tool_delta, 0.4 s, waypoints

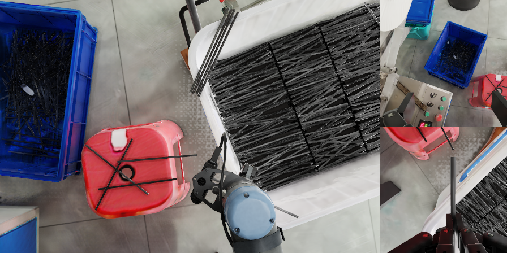R 80 983 -123, 1 100 0, 41 0 91, 5. L -559 472 -287, -17 87 47, 95 1 31, 88. Camera 1596, -2 100 2, 100 2 0

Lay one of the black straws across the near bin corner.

R425507503500500500499
